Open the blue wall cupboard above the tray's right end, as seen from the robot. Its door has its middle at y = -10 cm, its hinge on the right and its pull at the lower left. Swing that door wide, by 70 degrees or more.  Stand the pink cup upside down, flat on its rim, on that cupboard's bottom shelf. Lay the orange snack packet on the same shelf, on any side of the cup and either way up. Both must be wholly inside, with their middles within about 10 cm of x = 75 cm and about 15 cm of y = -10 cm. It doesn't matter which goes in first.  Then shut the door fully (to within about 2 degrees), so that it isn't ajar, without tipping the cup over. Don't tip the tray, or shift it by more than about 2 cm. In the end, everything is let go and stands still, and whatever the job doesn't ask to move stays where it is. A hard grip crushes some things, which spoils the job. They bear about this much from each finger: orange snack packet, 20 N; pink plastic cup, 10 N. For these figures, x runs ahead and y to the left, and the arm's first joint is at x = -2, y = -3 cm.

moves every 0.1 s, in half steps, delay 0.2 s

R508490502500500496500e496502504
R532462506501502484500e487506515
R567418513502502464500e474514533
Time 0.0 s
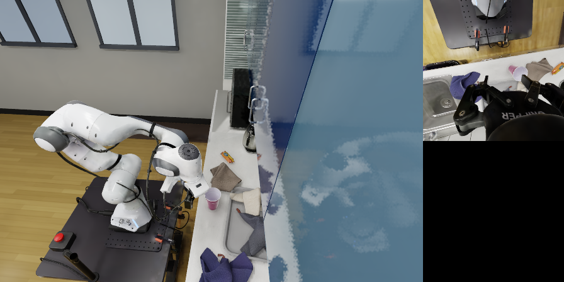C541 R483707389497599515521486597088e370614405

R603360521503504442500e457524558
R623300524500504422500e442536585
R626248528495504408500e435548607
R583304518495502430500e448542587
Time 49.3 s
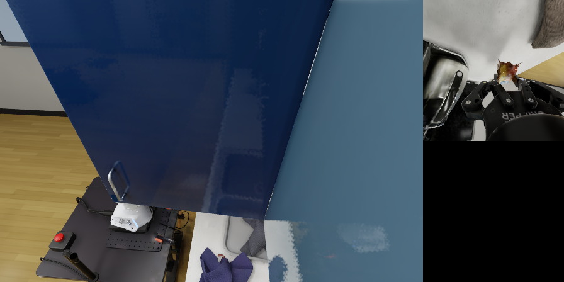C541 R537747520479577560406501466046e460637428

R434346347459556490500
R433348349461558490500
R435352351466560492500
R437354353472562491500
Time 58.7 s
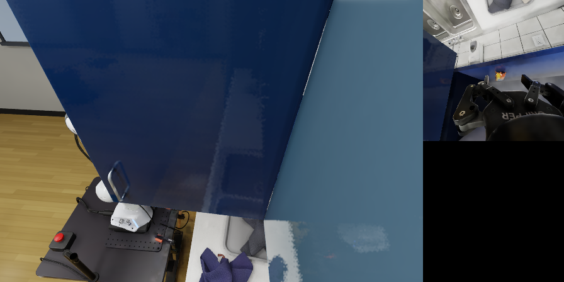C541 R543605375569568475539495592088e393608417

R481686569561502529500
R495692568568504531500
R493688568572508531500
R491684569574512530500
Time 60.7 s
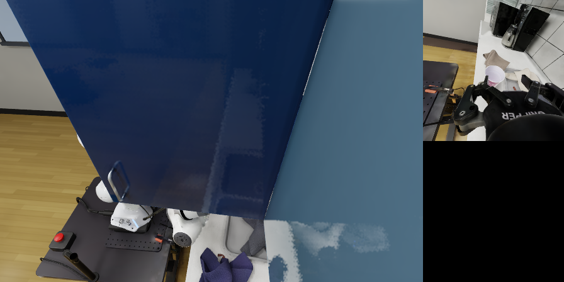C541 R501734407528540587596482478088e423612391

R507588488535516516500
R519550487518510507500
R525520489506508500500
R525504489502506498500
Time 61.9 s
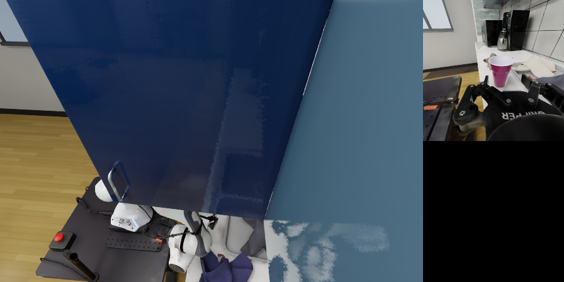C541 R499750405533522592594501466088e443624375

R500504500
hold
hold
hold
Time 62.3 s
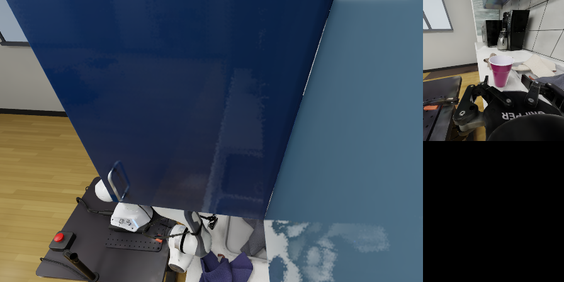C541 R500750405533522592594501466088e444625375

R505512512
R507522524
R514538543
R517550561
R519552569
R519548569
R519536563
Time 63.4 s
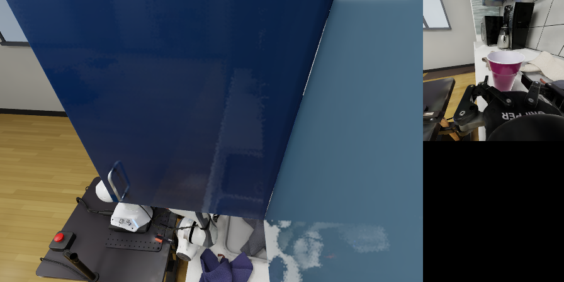C541 R505760422533521592594501466088e453630376

R512510533
R505508520
R502506510
R500506504
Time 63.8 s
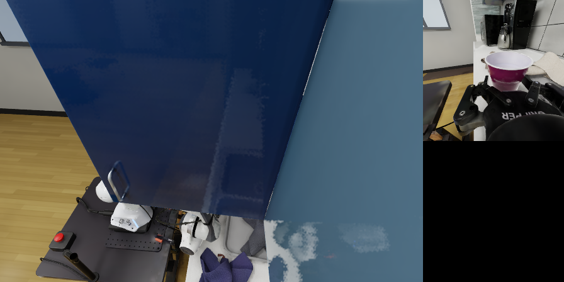C541 R507761427533521592594501466088e454631378

R500506502
R500506502
R500504502
hold
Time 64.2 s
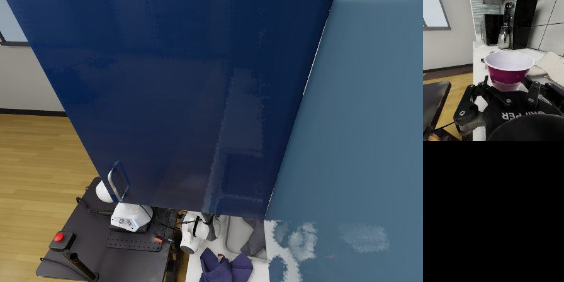C541 R507761427533521592594501466088e454631378

hold
hold
hold
hold
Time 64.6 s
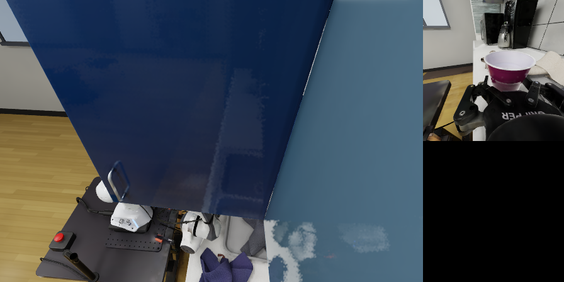C541 R507761428533522592594501466088e455631378

hold
R500498500500500500486
R500498500500500500486
R500498500500500500489
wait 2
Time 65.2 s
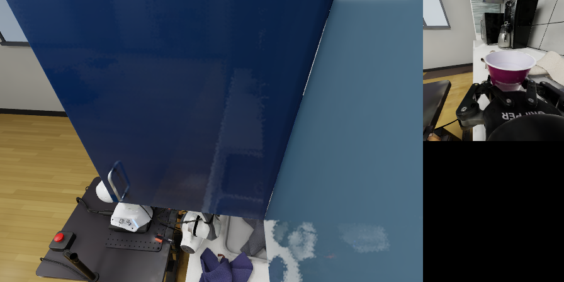C541 R507761428533522592594501466074e455631379

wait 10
R500498500500500500506
R500498500500500500506
R500498500500500500505
hold
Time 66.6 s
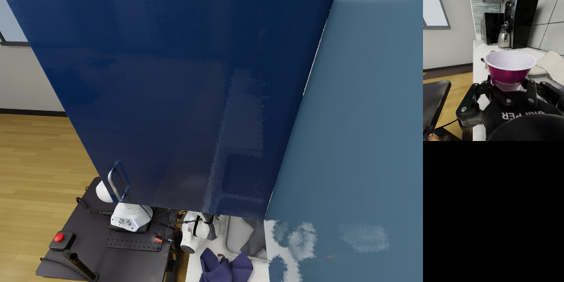C541 R507761428533522592594501466080e455631379

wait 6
R498500500500500500493
R498500500500500500493
R498500500500500500495
hold
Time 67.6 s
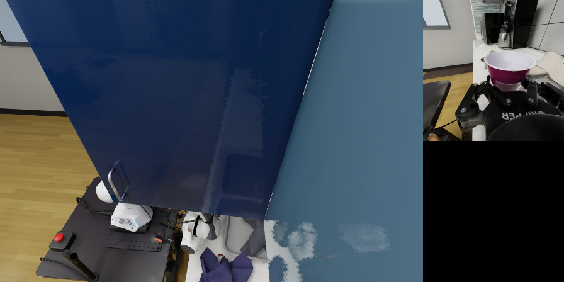C541 R508761428533522592594500466074e454631379

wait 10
R498500500500500500507
R498500500500500500507
R500500500500500500505
hold
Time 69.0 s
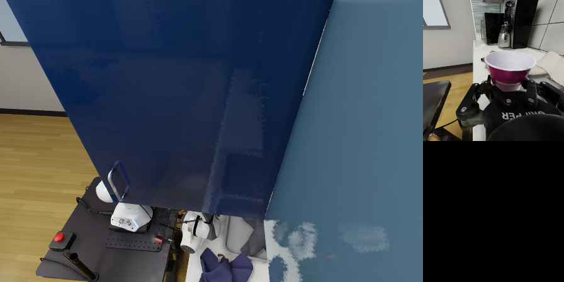C541 R507761428533522592594501466081e454631379

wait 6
R502502498500500500493
R500502498500500500493
R500502498500500500495
hold
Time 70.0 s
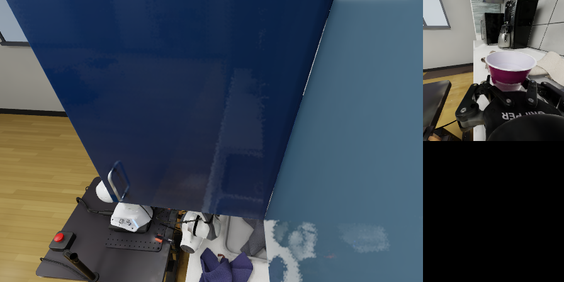C541 R507761428533522592594501466074e454630379

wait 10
R500486500
R500472500
R500444500
R500418500
R498390500496498498500
R494368498490496494500
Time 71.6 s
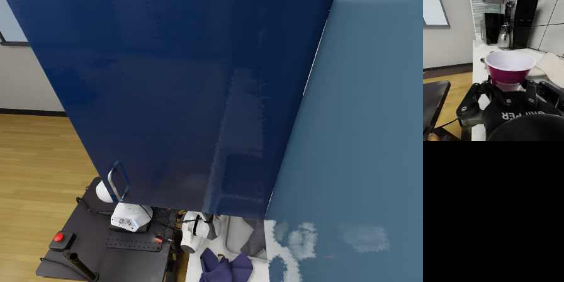C541 R509758427534523591594499466074e451628380

R494358492473488483500
R493354486459482476500
R495358478440476467500
R497364472430474461500
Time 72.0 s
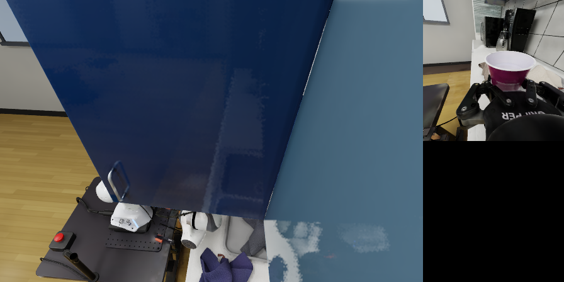C541 R512742424533528590594487469074e438618388

R499368470424474458500
R501370470422476456500
R502370466422480454500
R504368464422482452500
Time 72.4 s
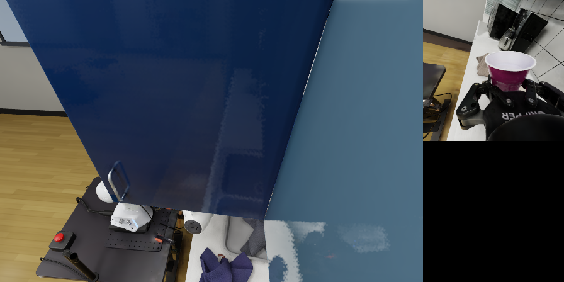C541 R516722418531550580590458491074e415609401

R506364460423484448500
R508362458423486446500
R512358453425488442500
R514356451425490440500
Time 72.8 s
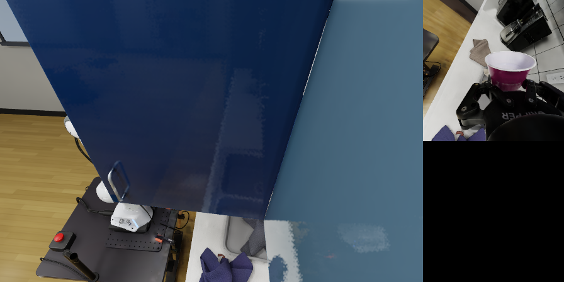C541 R521700411542568560576437518074e393609414

R518352451427492438500
R520348451427494438500
R520344455427494440500
R520340459425496442500
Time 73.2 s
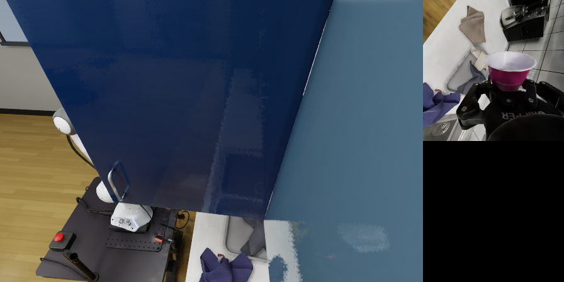C541 R526676402564568537552427545074e377614424

R522334467425496444500
R525326477423498446500
R523320487423498448500
R524316495421500448500
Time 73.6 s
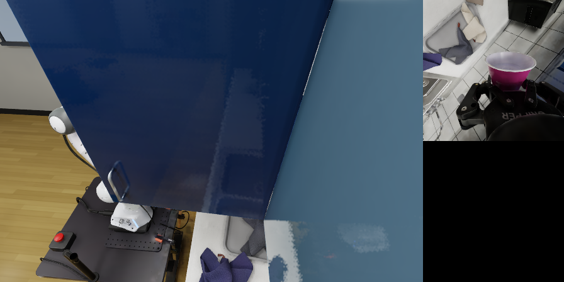C541 R529650396583554514530436570074e368619429

R522312503421500450500
R522310509422502452500
R523308513422504454500
R525306515420504454500
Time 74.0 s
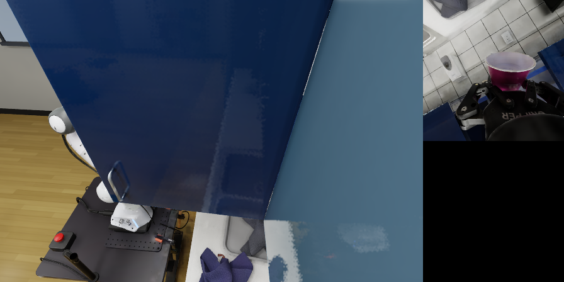C541 R531622394595530494518462591074e365621431

R529340515432504463500
R533374512447502473500
R534426506465500486500
R532460502480500493500
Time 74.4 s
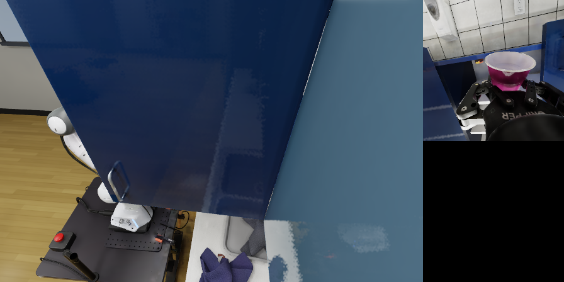C541 R531596396599504485516491598074e366619426

R526482503488498499500
R522490505492498500500
R516490507492498500500
R514490507494498500500
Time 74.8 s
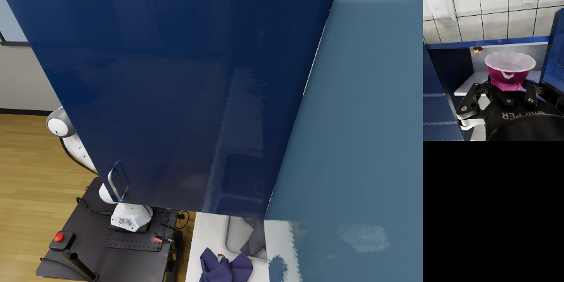C541 R533592395599501484516497599074e369616422

R512494505
R510496504
R508498502
hold
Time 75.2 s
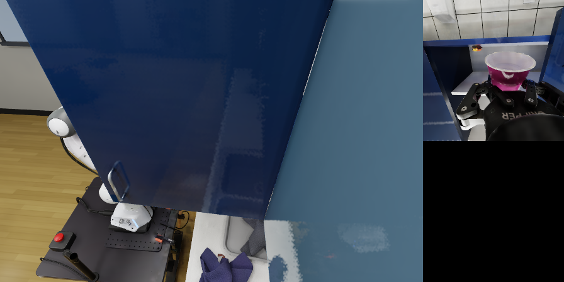C541 R534591396599500485515499599074e370616421

hold
hold
hold
R520502497
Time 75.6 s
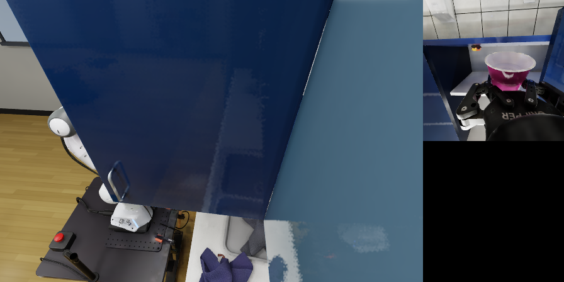C541 R535591396599500485515499599074e372615420

R542502492
R587502486
R627502480
R655502474
R671502474
